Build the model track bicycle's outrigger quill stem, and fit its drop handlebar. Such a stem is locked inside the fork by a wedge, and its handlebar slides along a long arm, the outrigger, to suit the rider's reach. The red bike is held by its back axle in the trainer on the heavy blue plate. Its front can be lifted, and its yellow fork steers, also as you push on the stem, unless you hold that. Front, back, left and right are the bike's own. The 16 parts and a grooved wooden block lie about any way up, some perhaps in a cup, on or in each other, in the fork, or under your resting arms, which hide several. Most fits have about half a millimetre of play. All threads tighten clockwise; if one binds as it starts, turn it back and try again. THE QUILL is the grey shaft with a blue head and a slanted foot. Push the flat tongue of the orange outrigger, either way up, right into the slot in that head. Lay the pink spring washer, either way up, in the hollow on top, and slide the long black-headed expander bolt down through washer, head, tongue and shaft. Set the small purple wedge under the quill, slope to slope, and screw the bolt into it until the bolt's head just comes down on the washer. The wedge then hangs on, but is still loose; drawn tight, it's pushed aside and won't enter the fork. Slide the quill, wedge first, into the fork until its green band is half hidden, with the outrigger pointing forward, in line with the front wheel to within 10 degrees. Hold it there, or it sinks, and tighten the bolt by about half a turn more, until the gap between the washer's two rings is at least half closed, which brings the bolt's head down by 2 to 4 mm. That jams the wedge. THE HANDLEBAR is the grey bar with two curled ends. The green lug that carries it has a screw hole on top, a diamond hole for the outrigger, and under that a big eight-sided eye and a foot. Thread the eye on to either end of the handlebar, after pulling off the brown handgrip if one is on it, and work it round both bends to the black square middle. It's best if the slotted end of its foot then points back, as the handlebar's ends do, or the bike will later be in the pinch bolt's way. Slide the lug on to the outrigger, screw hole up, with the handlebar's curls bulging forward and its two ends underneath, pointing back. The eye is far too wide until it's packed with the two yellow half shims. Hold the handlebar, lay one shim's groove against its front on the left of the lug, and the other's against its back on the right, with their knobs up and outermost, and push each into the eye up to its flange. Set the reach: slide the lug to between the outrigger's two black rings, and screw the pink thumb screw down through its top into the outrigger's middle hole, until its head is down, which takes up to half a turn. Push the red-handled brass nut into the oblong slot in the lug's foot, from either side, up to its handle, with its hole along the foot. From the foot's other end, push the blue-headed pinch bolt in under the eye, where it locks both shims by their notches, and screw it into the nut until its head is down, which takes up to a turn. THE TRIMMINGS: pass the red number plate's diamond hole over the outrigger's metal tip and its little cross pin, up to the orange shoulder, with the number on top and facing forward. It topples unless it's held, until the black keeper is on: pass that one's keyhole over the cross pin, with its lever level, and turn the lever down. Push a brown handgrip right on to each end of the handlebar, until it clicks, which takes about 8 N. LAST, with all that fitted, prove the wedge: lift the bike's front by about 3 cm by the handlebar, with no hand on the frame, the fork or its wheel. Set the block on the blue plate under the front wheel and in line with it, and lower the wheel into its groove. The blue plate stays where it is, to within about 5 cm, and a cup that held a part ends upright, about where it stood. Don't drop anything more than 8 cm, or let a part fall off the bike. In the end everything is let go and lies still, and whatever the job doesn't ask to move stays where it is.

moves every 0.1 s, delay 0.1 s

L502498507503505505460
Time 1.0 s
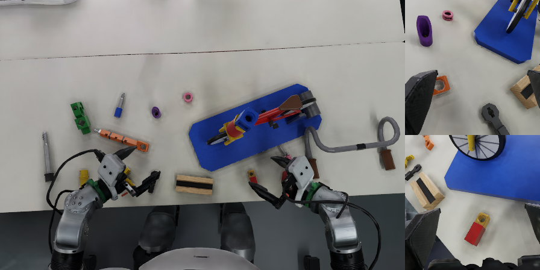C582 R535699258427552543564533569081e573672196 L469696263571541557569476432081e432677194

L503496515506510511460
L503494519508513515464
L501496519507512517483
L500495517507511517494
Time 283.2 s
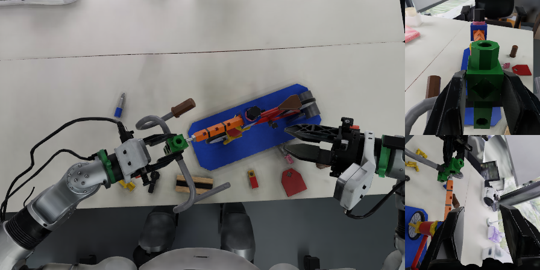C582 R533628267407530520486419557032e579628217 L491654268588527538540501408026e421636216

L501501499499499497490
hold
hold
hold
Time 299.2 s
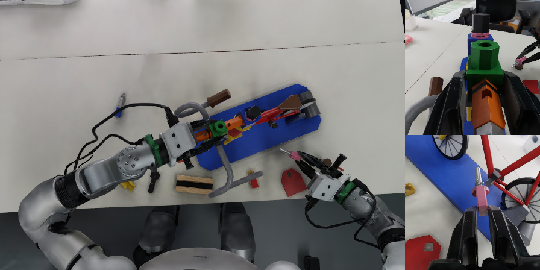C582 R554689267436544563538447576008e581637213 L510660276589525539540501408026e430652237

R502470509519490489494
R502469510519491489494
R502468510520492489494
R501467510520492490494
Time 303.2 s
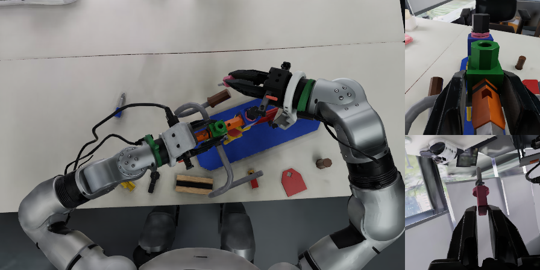C582 R511637293412538530462484409007e566627239 L510660276589525539540501408026e430652237

R495504476499483486494
R498504477498485486494
R500501485499491491494
R501500487499492492494
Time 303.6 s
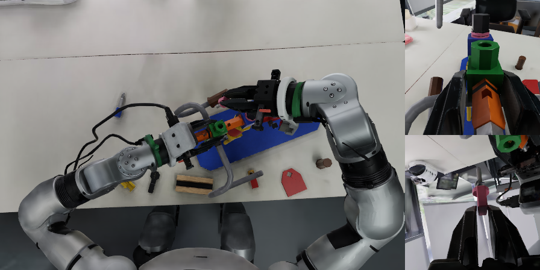C582 R510639285416552511478486403007e563623240 L510660276589525539540501408026e430652237

R501499487498492492494
R501498487498492491494e492483496
R502498490499495493494e493484495
R501501493499496496494
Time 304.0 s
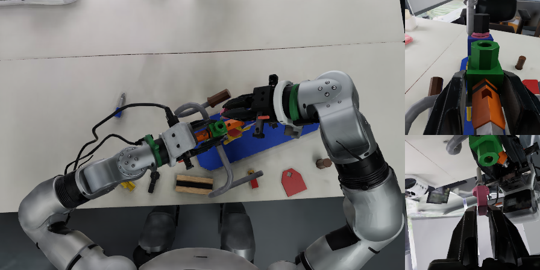C582 R510640280421561502486485402007e562620240 L510660276589525539540501408026e430652237

R500504494498497497494
R498502494499497498494
R498502494500497497494
R498502494500497497494e497491496
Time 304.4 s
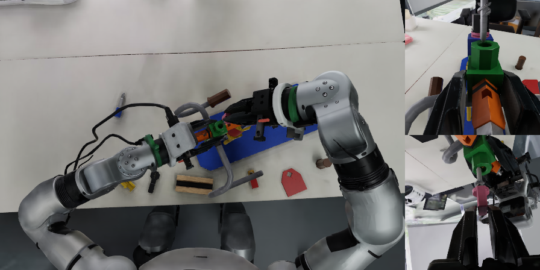C582 R511642279423564498488483402007e561618239 L510660276589525539540501408026e430652237

R498501495500498498494e497492496
R499502497
R499501499
hold
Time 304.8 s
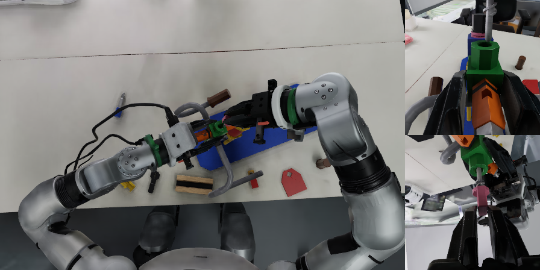C582 R511641278424565498490485402007e561617238 L510660276589525539540501408026e430652237

hold
R499501498
R499501498
R499501498
R497499499500500499494 L499500500
R495498499501500498494 L498500499
R495497499
R494496499502500499494
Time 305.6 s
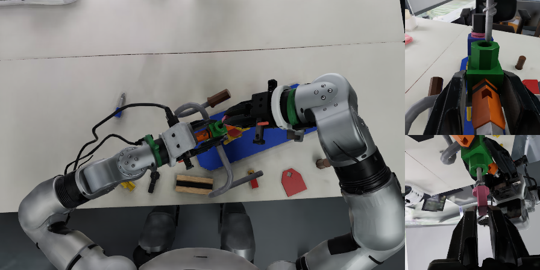C582 R511641278424565498489485402007e561616238 L510660276589525539540501408026e430652237

R495496499
R496497499
R497496499
R497496500
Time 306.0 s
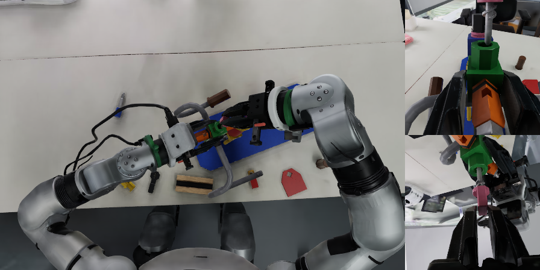C582 R510642277425566498490486402007e560616238 L510660276589525539540501408026e430652236

R497496500
R498496500
R499496500
R500497501
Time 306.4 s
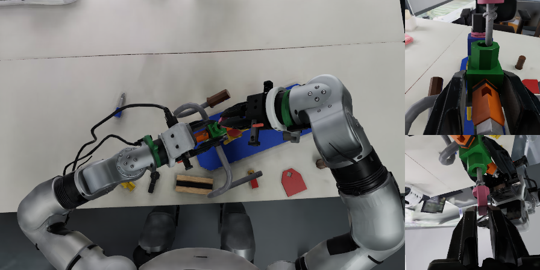C582 R509642277425567498490486402007e560616238 L509660276589525539540501408026e430652236

R500498501
hold
hold
hold
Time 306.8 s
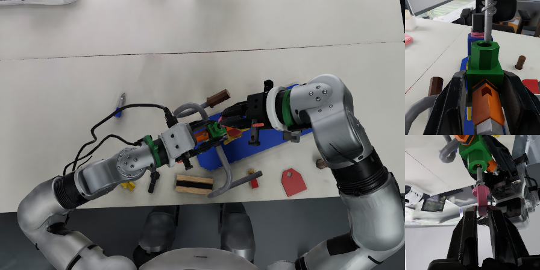C582 R509641277425566499490486401007e560616238 L509660276589525539540501408026e430652236

hold
R499501500501500500494
R499502500502501500494
R499503500
R499503499
R499503499
R500504499
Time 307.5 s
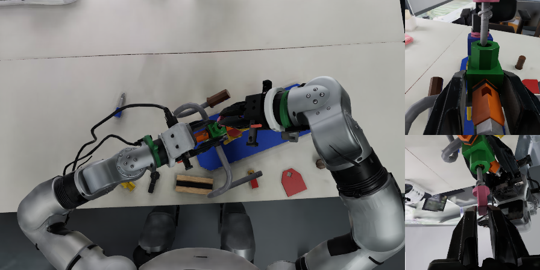C582 R508641277426567501489489401007e561616238 L509660276589525539540501408026e430652236

R500507499
R499508498
R499506498e501498498
R498506498e500498498
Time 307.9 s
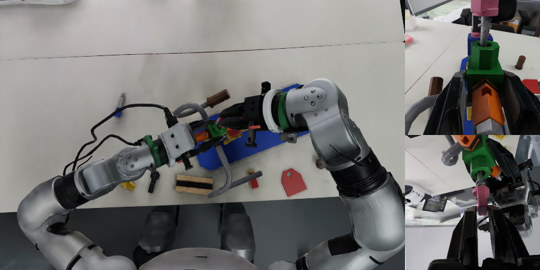C582 R508643277426567501489489401007e561616238 L509660276589525539540501408026e430652236

R499509499
R499510498
R499509498
R498509498
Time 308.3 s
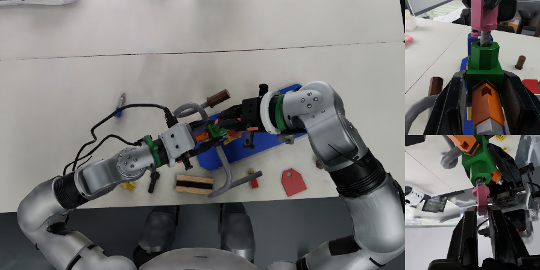C582 R508645277426567501489489401007e561616237 L509660276589525539540501408026e430652236

R499509498
R499506499
R500504499
R500504499
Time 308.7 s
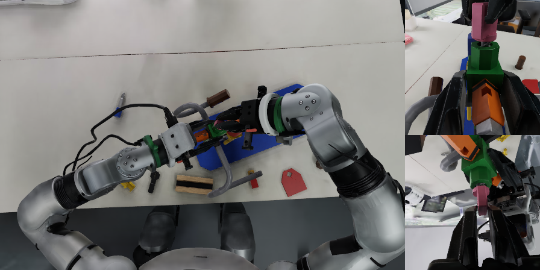C582 R507647277425566501489490401008e562617237 L509660276589525539540501408026e430652236

R500504499
R500504499
R500500500500500500494
hold
hold
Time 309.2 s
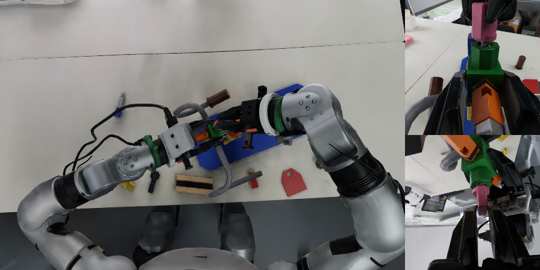C582 R507647277425566501489489401008e562617237 L509660276588525539540501408026e430652236

hold
L501499500
R500499500 L501499501
R501498500 L502498501
R500500500 L500500500
L500500500
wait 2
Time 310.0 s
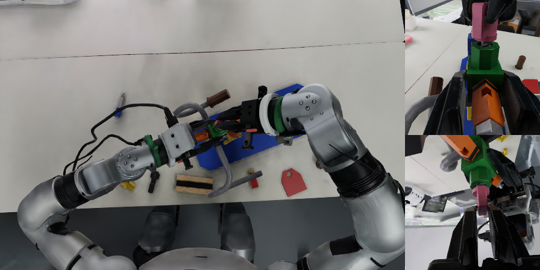C582 R507647277425566501489489401008e562617237 L509660276589525539540501408026e430652236

hold
R500500500498507499494
R500500501496514499494
R500501501495519499494
R501501502494520499494
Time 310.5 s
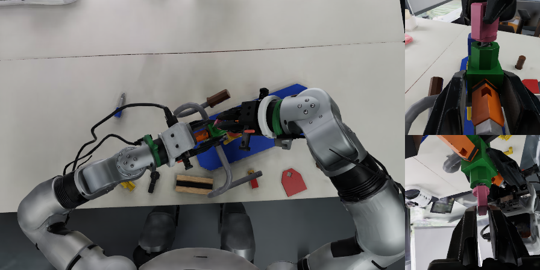C582 R507647277427568507479488403008e562616236 L509660276589525539540501408026e430652236

R501501502494521498494
R501501502494521498494
R501502501495521499494
R502502501495521499494
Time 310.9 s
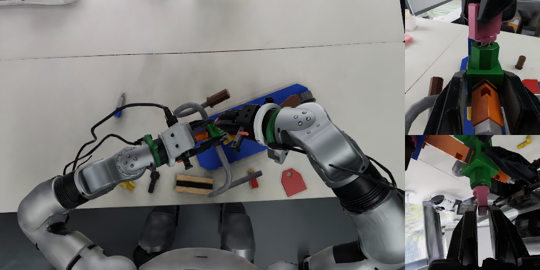C582 R508647278432570521456484412008e563614234 L509660276589525539540501408026e430652236

R502502501494521499494
R502502502494521499494
R502502501493521499494
R503504501494522499494
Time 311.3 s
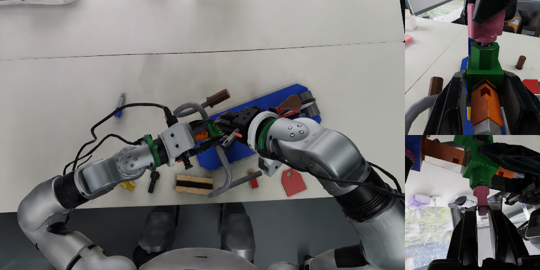C582 R508647279440573534435481426008e563612232 L509660276589525539540501408026e430652236

R503506501494522499494
R502506501493522499494
R503505501493522499494
R503505501493522499494
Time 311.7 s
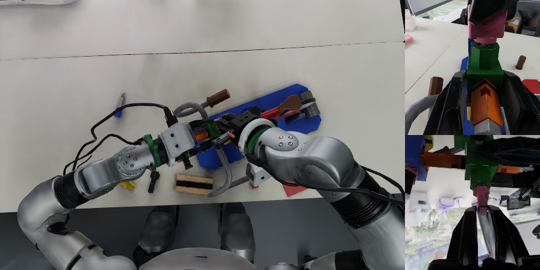C582 R509648279452576544418480446008e562610231 L509660276589525539540501408026e430652236

R504505501493522499494e496498502
R504505501493522499494e495499503
R504504501493522498494
R504504501493522498494
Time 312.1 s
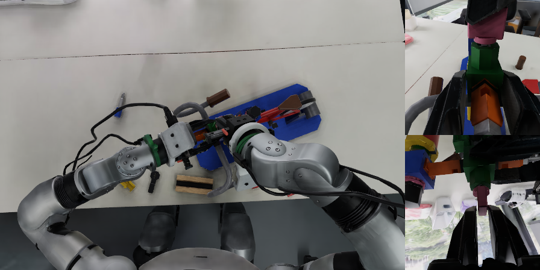C582 R509648279465579550407479469008e560609231 L509660276589525539540501408026e430652236

R504504501493522499494
R505504501493522499494
R505504501493522499494
R505504501494522499494
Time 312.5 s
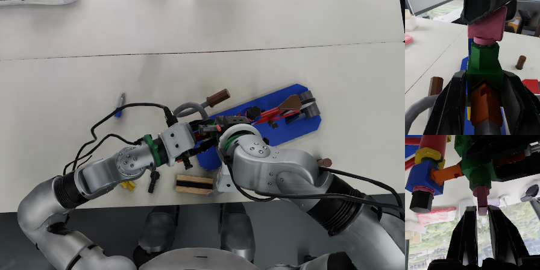C582 R510648279480583552402480494008e556606231 L509660276589525539540501408026e430652236

R505504501494523499494
R506504500494523499494
R506503500493523499494
R506503500493523499494e487500507
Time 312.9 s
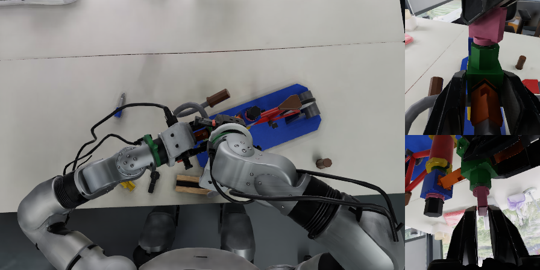C582 R511648279495586551404483520008e551604232 L509660276589525539540501408026e430652236

R505503501495515500494e493502507
R504502501497508501494
R503502501498503500494
R503502501
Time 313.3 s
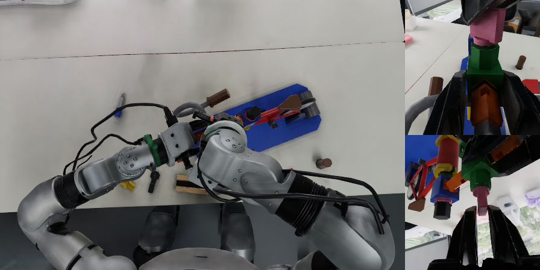C582 R511649279503588548407485534008e548603233 L509660276589525539540501408026e430652236

R500500500500500500494
hold
hold
hold
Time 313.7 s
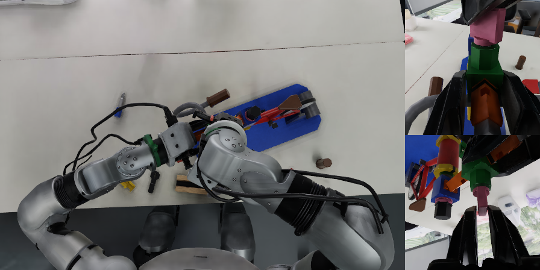C582 R511649279503588547408485535008e548603233 L509660276589525539540501408026e430652236

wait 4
R500500500500500500514
R500500500500500500512
R500500500500500500508
hold
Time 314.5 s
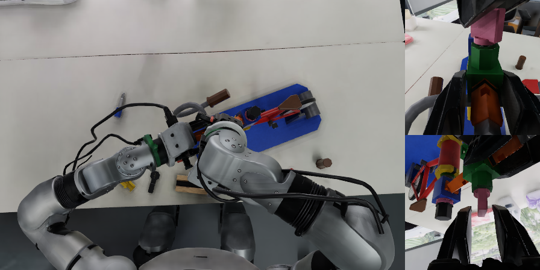C582 R511649279504588547407485534018e548603233 L509660276589525539540501408026e430652236

hold
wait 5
R500495498500500500518
R500491496500500500518
R501483498503499501510
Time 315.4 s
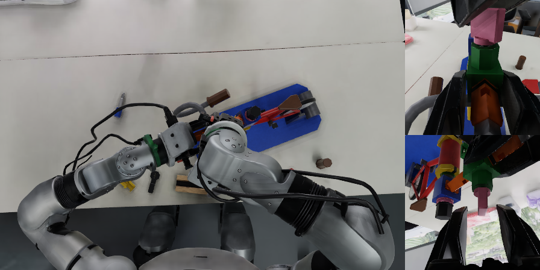C582 R511648279504588547407486535030e548603233 L509660276589525539540501408026e430652236

R503478502506498503500
R509476515511496504500
R514475527516495505500
R518475531519493504500
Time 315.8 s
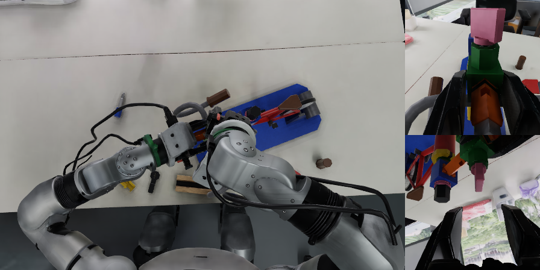C582 R513641281499584555407478531036e552603230 L509660276589525539540501408026e430652236

R521478530519493501500
R523480526519492498500
R523480523519491497500
R519482517518488495500
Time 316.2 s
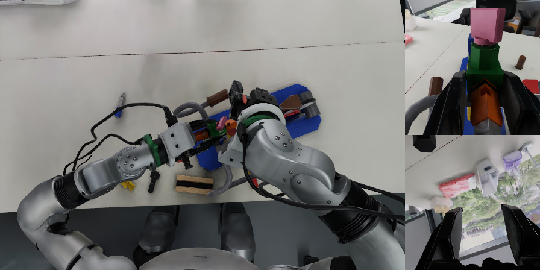C582 R521633291490569572406469517036e559606228 L509660276589525539540501408026e430652236

R514486512516486492500
R506490506513484490500
R500494501510483489500
R493497495507481490500
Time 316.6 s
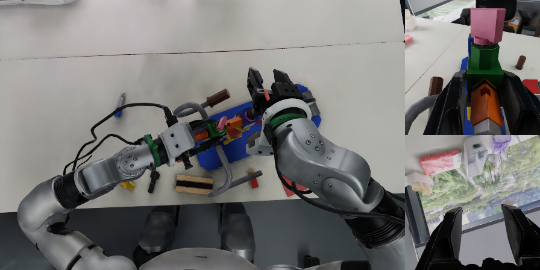C582 R526628295482556581403474496036e564609226 L509660276589525539540501408026e430652236

R488499492506480490500
R484501488504479491500
R482502486503479492500
R482504484502478494500e505506502
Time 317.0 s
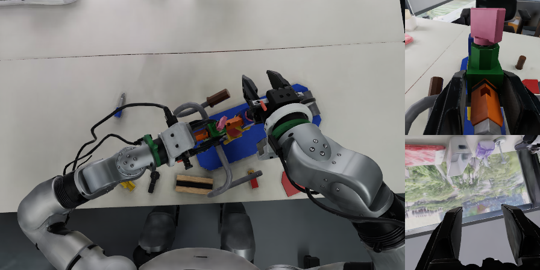C582 R522628293469554578405485472036e565610225 L509660276589525539540501408026e430652236

R482504484502478496500e505507503
R487501488504479501500
R492497492506479505500
R510498502509482507500
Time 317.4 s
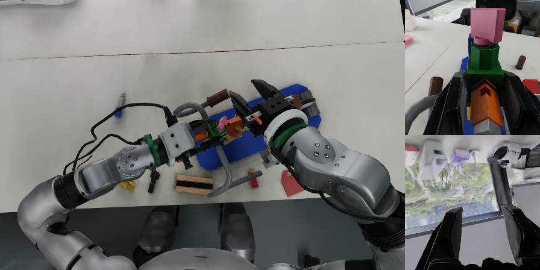C582 R517629288450552569415486450036e568613225 L509660276589525539540501408026e430652236

R523498509512485508500
R526502508512485502500
R521507503510483494500
R508513495504482488500
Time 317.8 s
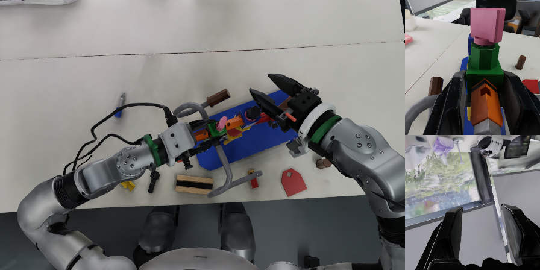C582 R525631291434541563427485434036e573618223 L509660276589525539540501408026e430652236

R501517492499483487500
R492519488494483487500
R488519486492483487500
R486518484490484488500
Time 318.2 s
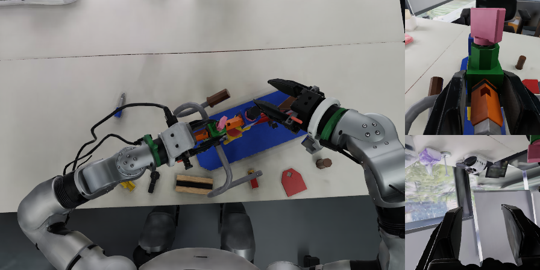C582 R525636288429551548441493420036e571618225 L509660276589525539540501408026e430652236

R485515482489485488500
R485512482489487489500
R486509483490489490500
R489507486491492493500
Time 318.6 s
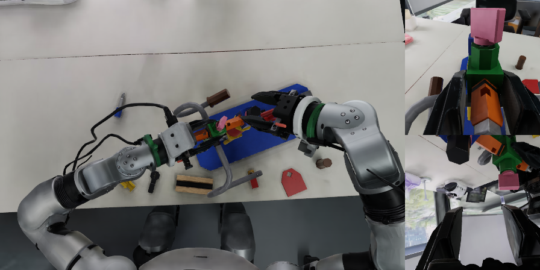C582 R519642281430567525456487411036e567615230 L509660276589525539540501408026e430652236

R491506490493494495500
R492505493495496496500
R492505494497496496500
R492504494497497497500
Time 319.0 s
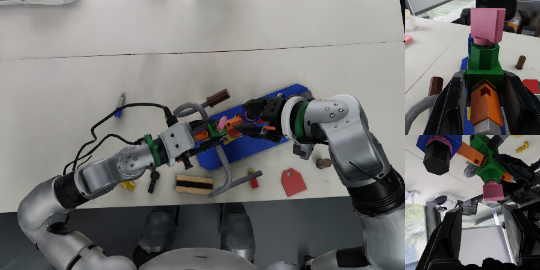C582 R517644279432571517460483410036e564613232 L509660276589525539540501408026e430652236

R492504494497497497500
R492504494497497498500
R493503495497497498500
R495501496
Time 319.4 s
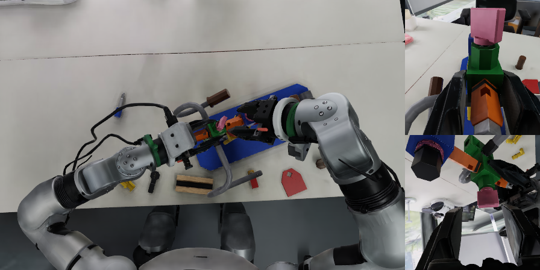C582 R515645277434574513462481409036e562613233 L509660276589525539540501408026e430652236

R497500497
R498500498
R498500499
R498499499
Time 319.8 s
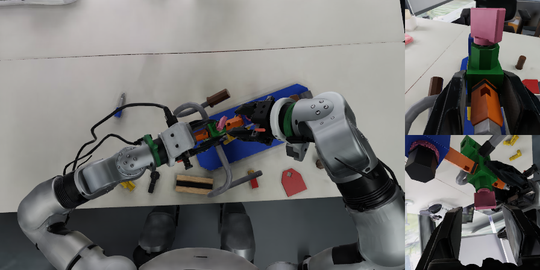C582 R514646277434575511463480409036e561612234 L509660276589525539540501408026e430652236

R498499499
hold
hold
hold
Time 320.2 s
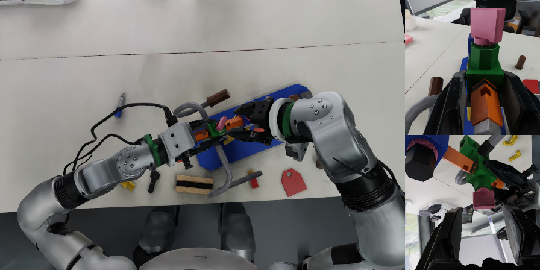C582 R514645277434575510463480409036e561612234 L509660276589525539540501408026e430652236

R496503500
R493506500501500501500
R491507499
R490506498
R492505499501499500500
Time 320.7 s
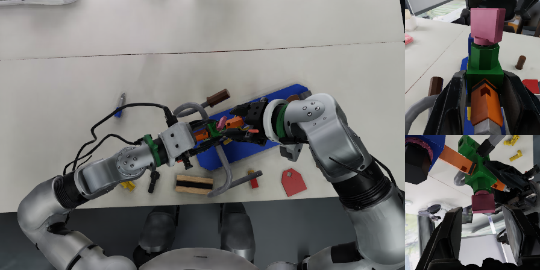C582 R512647277434575511463481409036e561613234 L509660276589525539540501408026e430652236

R493506500
R493506500
R494505500
R496503499
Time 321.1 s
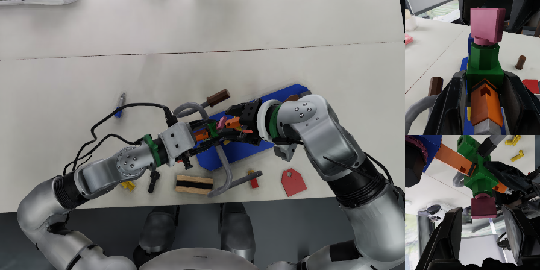C582 R510649277435575512463482409036e560613235 L509660276589525539540501408026e430652236

R498502499
R498501499
hold
hold
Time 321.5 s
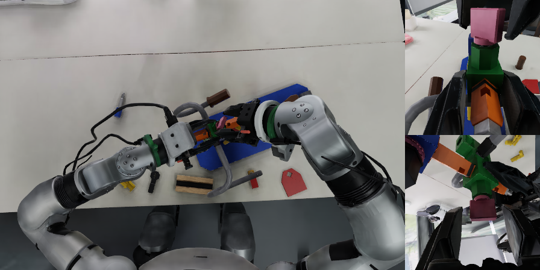C582 R509650277435575512463482409036e560613235 L509660276589525539540501408026e430652236

R499501499500499501465
R499501500500499501465
R500500500500499500478
R500500500500499500478
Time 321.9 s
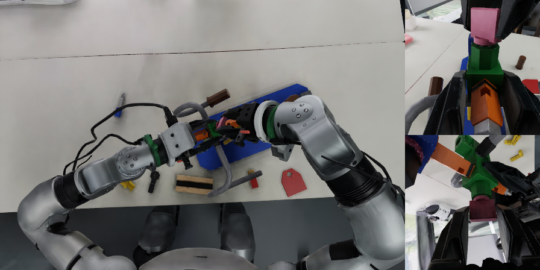C582 R509650277434574511463481409023e560613235 L509660276589525539540501408026e430652236

R500500500500500500478
hold
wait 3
R500500500498507499490
R500500501496514499490
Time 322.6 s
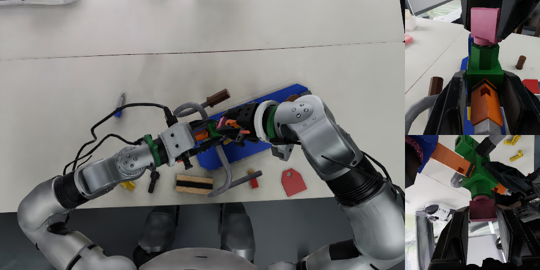C582 R509650277434574511463481409023e560613235 L509660276589525539540501408026e430652236

R500500501494519498490
R500500500494520498490
R501501500494521498490
R501501501494521498490
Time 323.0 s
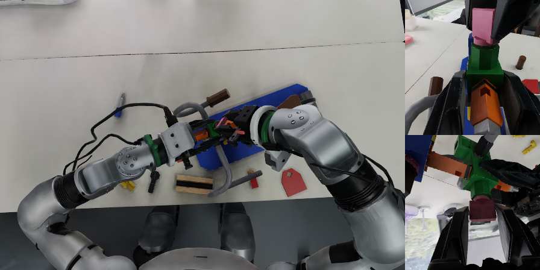C582 R509650277440577521444478420023e560612234 L509660276589525539540501408026e430652236

R501501501494521498490
R501501501493521498490
R501501501494518499490
R502500501495515500490
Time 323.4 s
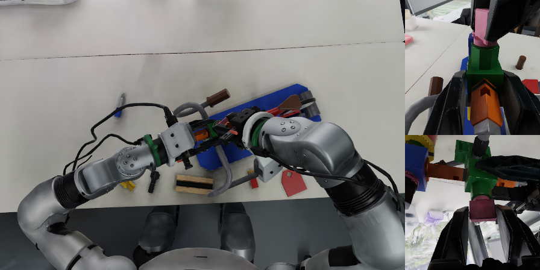C582 R509650277450581530424476439023e558609233 L509660276589525539540501408026e430652236

R502501501496514500490
R502501501496513499490
R501501501496513499490
R502501501496513499490
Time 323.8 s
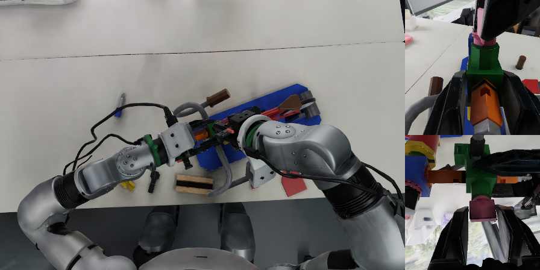C582 R509650278455582534417474451023e557608232 L509660276589525539540501408026e430652236

R502501501496513499490
R502501501496513499490
R502501501496513499490
R502501501496513499490
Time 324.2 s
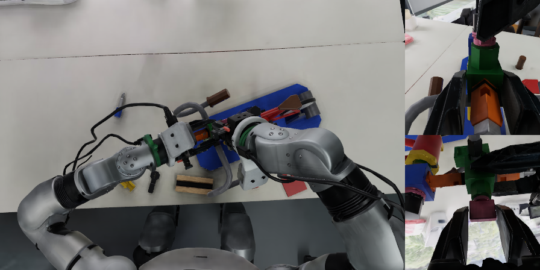C582 R509650278461585536410475464023e556606231 L509660276589525539540501408026e430652236

R502501501496514499490e499499500
R502501501496514499490e499500500
R501500501497513500490
R502500501497513500490
